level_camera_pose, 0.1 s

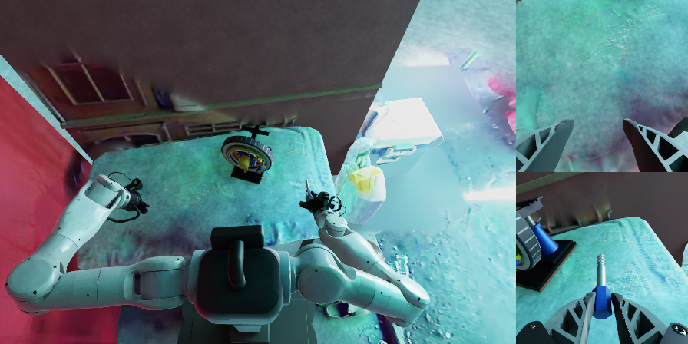R 224 1189 581, -19 48 85, 96 26 7, 19. L -441 1107 495, 20 94 27, 80 0 -60, 51. Camera 1320, 0 86 50, 100 0 0
R556797395481548585596526507019 L390777374520594527580500440051

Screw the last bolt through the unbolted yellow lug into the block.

R549796392481547587595529505005 L390777374520594527580500440052
